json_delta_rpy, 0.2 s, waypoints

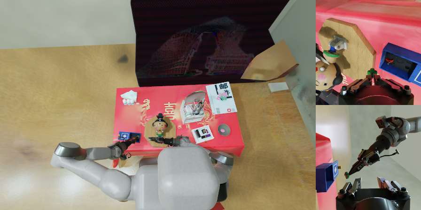R 329 114 179, 18 98 6, 0 -6 100, 38. L 357 223 123, 52 -44 -73, 3 87 -50, 4. Camera 37 33 1491, 41 0 -91, -3 -100 -2

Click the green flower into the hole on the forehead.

{"right": {"position": {"x": -0.3, "y": 0.4, "z": -0.3}, "rotation": {"roll": 0.0, "pitch": -0.1, "yaw": 0.1}}, "left": {"position": {"x": -3.2, "y": -7.4, "z": 9.0}, "rotation": {"roll": -8.8, "pitch": -0.9, "yaw": 3.1}, "grip": 0.00}}
